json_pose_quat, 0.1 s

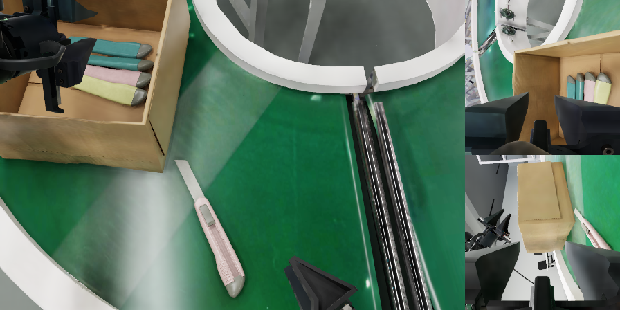R 349 -86 115, 72 69 -6, -9 0 -100, 52. L 592 212 241, 73 -23 -64, -66 -2 -75, 29. Camera 266 -15 698, 37 5 -93, 13 -99 0
{"right": {"position": [0.349, -0.086, 0.115], "rotation": [0.638, -0.661, 0.308, -0.249], "gripper": 0.052}, "left": {"position": [0.592, 0.212, 0.241], "rotation": [0.212, -0.612, 0.667, -0.367], "gripper": 0.029}}

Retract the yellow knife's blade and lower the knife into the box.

{"right": {"position": [0.349, -0.085, 0.115], "rotation": [0.638, -0.661, 0.307, -0.248]}, "left": {"position": [0.541, 0.184, 0.247], "rotation": [0.178, -0.635, 0.674, -0.333], "gripper": 0.030}}
